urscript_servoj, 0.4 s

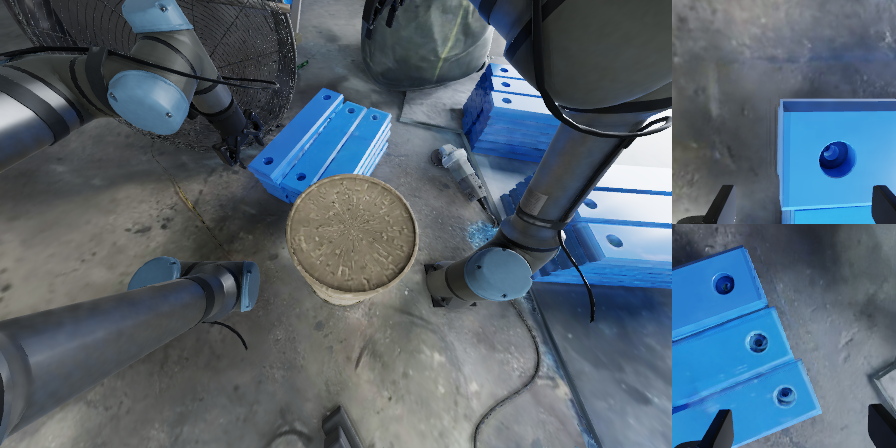R joints -60 -117 -51 -93 89 -13, 696 -158 354, 17 7 -98, 67 -74 6, 88. L joints -92 -71 -122 -72 86 -62, 361 230 197, 10 -6 -99, 86 -49 12, 87. Camera -68 -3 630, 42 -3 -91, -3 -100 1
servoj([-1.0544, -2.0437, -0.8869, -1.6233, 1.5545, -0.2286]) # right
rq_move(0) # right
servoj([-1.5987, -1.2357, -2.1365, -1.2585, 1.5027, -1.0830]) # left
rq_move(1) # left

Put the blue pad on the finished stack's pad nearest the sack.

servoj([-0.9840, -2.4058, -0.5394, -1.7144, 1.5863, -0.3905]) # right
